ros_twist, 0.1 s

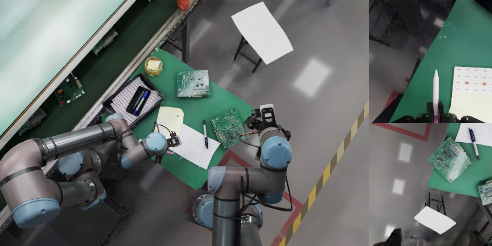R 379 -376 423, 49 -1 -87, 2 100 0, 88. L 185 -13 63, 0 0 -100, 98 19 0, 8. Camera 65 -165 1467, 20 7 -98, 34 -94 1

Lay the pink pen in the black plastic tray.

right_twist: {linear: {x: 0.000, y: 0.000, z: 0.000}, angular: {x: 0.00, y: 0.00, z: 0.00}}
right_gripper: {position: 0.088}
left_twist: {linear: {x: 0.010, y: 0.006, z: 0.000}, angular: {x: 0.00, y: 0.00, z: 0.04}}
left_gripper: {position: 0.000}
